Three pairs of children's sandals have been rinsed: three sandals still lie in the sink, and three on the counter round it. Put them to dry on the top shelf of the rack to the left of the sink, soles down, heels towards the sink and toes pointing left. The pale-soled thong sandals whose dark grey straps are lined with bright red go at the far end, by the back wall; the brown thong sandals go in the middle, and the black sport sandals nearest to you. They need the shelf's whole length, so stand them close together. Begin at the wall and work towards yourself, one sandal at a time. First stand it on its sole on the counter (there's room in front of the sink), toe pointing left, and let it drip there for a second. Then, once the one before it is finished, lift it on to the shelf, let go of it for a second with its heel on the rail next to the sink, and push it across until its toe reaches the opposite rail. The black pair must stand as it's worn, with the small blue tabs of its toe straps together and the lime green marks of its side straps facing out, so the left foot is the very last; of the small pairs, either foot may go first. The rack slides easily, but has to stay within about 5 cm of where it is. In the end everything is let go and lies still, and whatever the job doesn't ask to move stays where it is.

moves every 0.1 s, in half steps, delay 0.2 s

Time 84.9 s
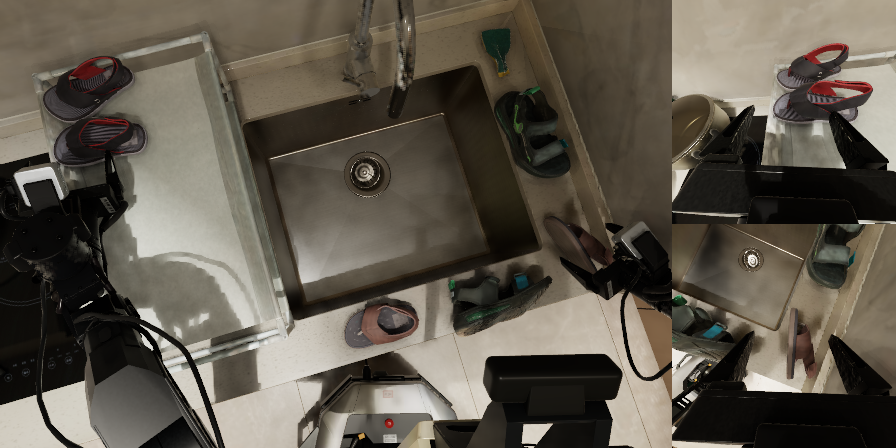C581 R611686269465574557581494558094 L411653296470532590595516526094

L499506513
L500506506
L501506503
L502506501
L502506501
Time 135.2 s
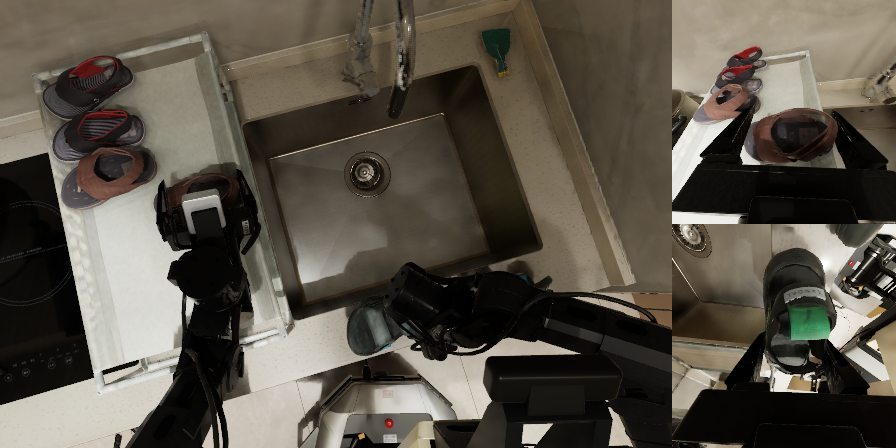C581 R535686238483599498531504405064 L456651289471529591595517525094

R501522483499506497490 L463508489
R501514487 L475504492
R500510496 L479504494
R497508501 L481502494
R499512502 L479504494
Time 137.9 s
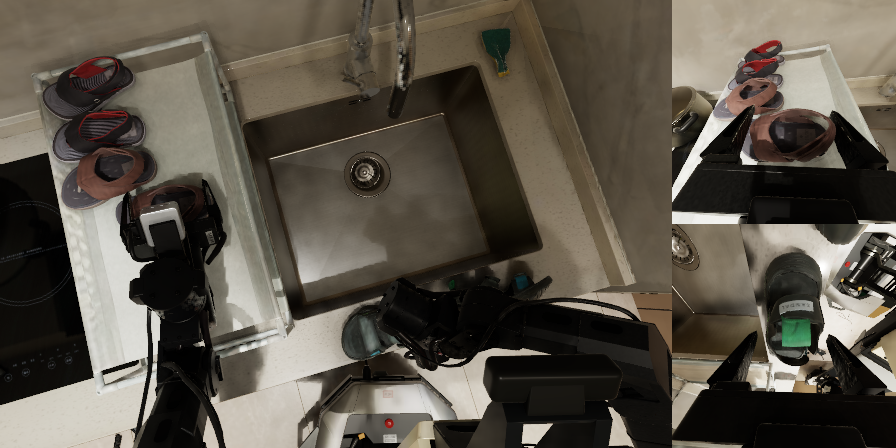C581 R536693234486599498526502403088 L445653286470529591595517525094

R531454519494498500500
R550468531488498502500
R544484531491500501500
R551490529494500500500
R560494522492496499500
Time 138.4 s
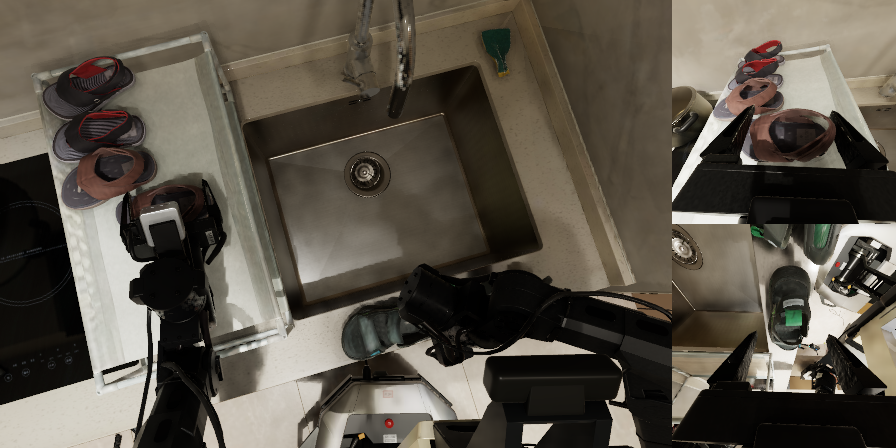C581 R542683237485599493528497404088 L445653286470529591595517525094

R575498528490498498500
R550494520
R551496519496500498500
R560500516496494500500
R577506523494498498500
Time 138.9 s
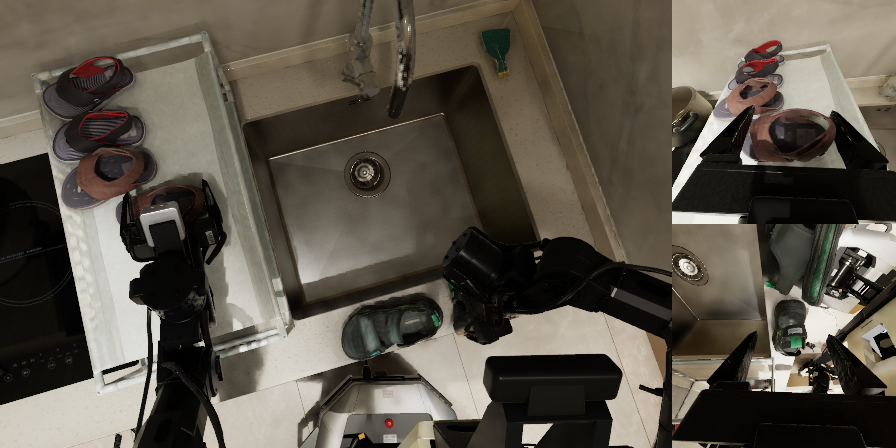C581 R555681243485598486530491405088 L445653286470529591595517525094

R551498517
R550500514497500501500 L490500498
R560502512 L477500497
R579506519496500498500 L470500494
R549500512 L480500496
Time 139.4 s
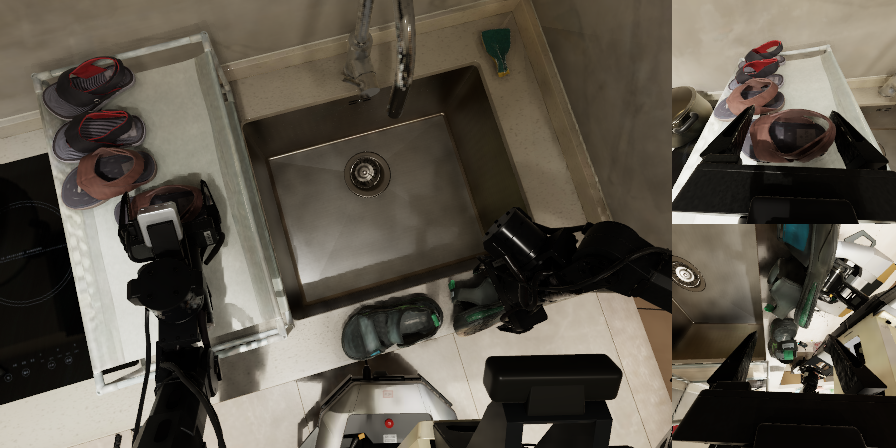C581 R568682246484597481535488407088 L444653285471529591595517525094

R551502512500502500500 L476502495
R561504510499498502500 L470502494
R575506513498500499500 L462504493
R550502510 L472504495
R540504508500502500500 L477506497
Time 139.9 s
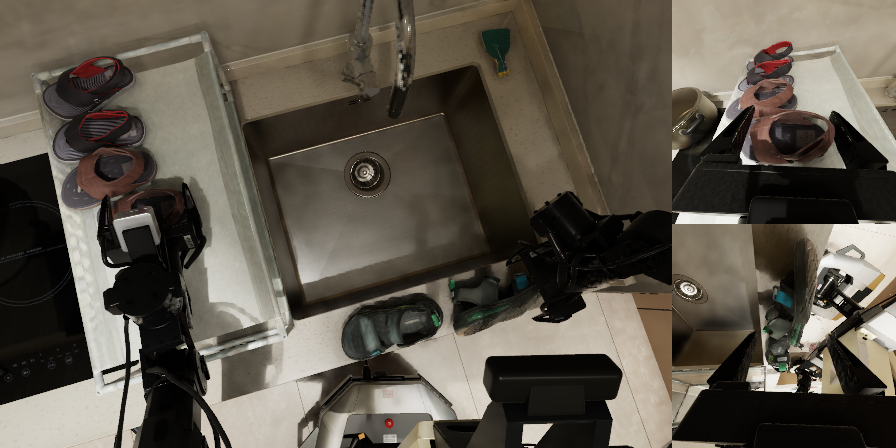C581 R583683249484596479537487408088 L438652284471528592595517525094

R537504504 L481504499
R540504503 L479504498
R531502504500500500500 L483502499
R524504504 L486502498
R521504502 L489502500
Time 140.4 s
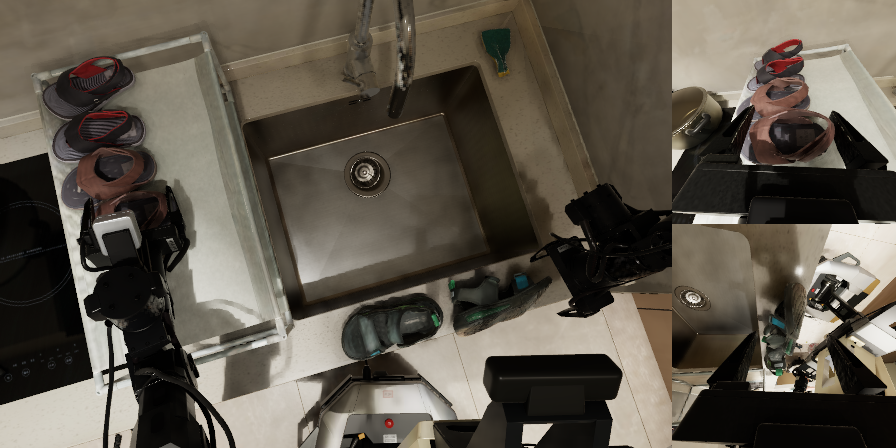C581 R592683251483596479538487408088 L432652283471528591595517525094

R519502501500502500500 L491502501
R516502502 L491502501
R516502502 L491504501
R516504502499500502500 L491502501
R511502500 L494502500
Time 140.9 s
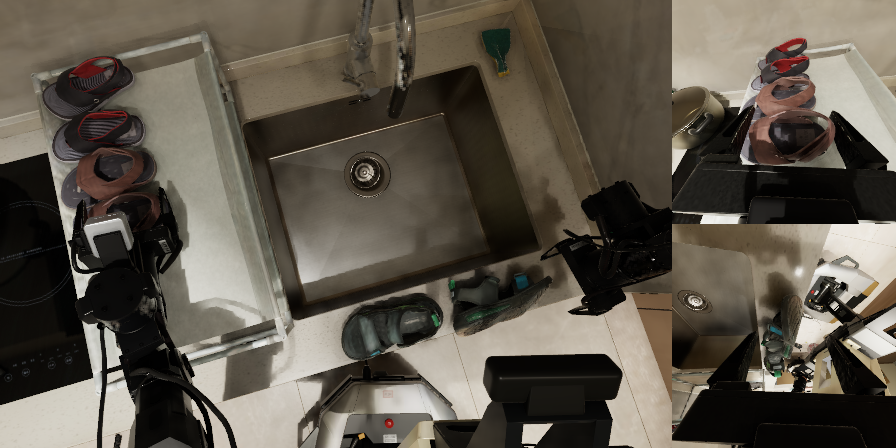C581 R597684251482596479538487408088 L430652283470528591595517526094

R506502500 L496504500
hold
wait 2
L514492503
L526484506
L542466502500504500500
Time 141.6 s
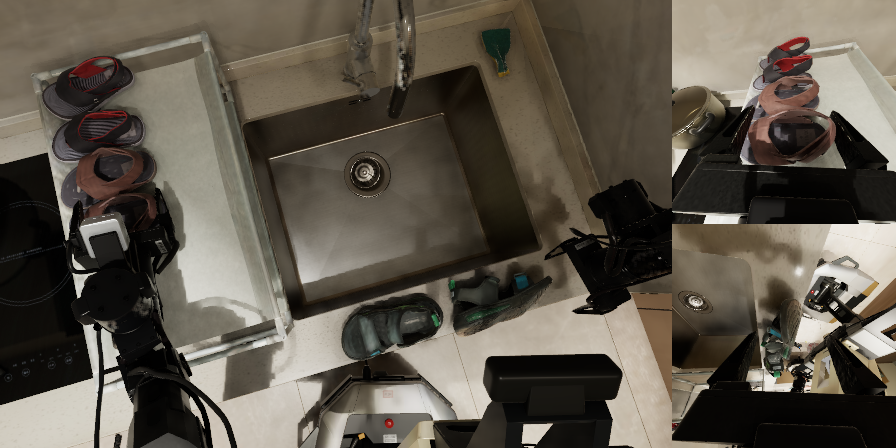C581 R598684252481596479538488408088 L429653282470529591595517526094

L548446498501508503500
L565450490494514504500
L577462486490520504500
L568472487492518503500
L567480484490520504500
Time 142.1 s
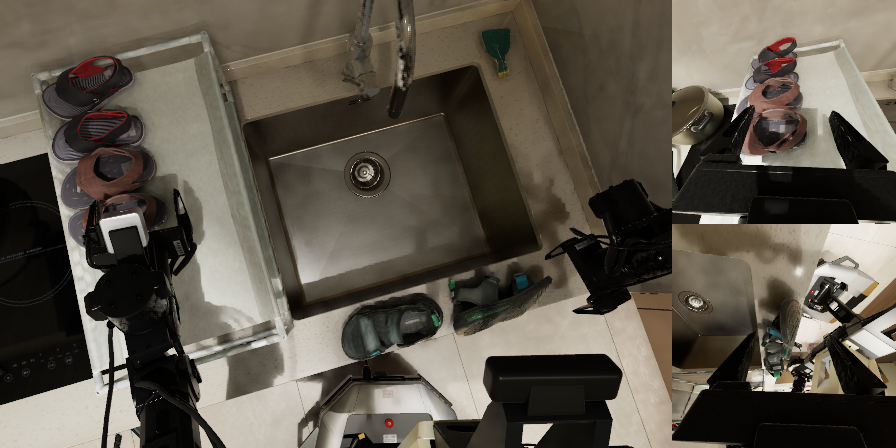C581 R598684252481596479538488408088 L438649281473535589596520521094

L575494481485524505500
L562492486488522502500
L563496485488524502500
L568502481483526504500
L556500484488520502500
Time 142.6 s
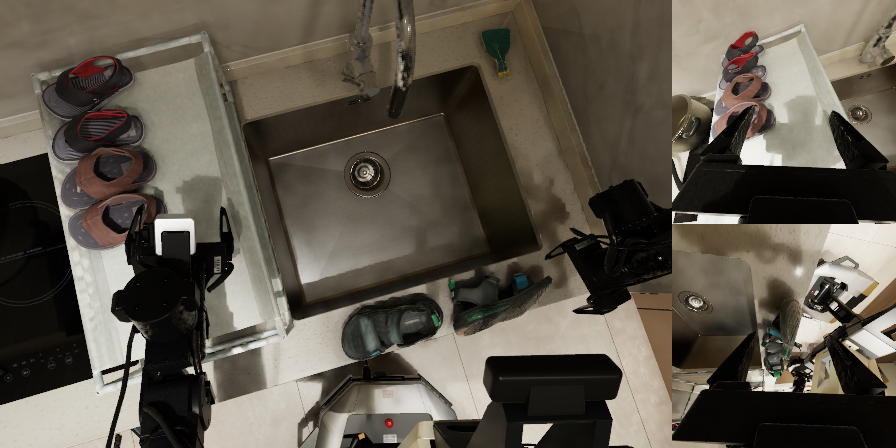C581 R598684252481596479538488408088 L454649277486547587597525502094

L555500486488522502500
L565508479483528504500
L552504484488522502500
L552504484488522502500
L561510477483526504500
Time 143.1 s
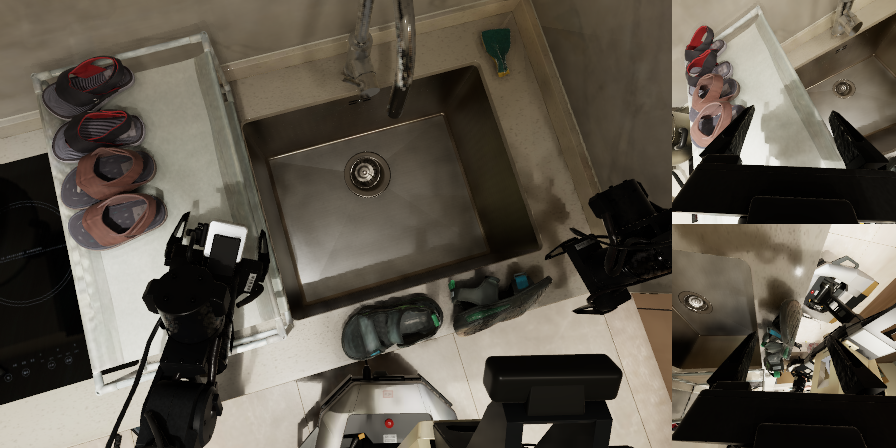C581 R598684252481596479538488408088 L467652272500559581594527480094

L548506483488522502500
L550508484487522501500
L559516477481528503500
L550512484487522501500
L548516483488520504500
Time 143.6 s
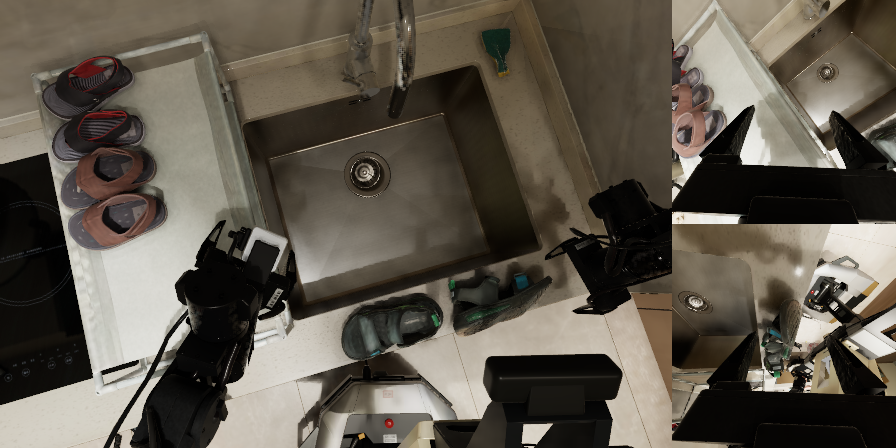C581 R598684252481596479538488408088 L478655267511569572588526461094

L558520474482526506500
L549516481486522503500
L549516481486522503500
L556522473482526506500
L548518478486522503500
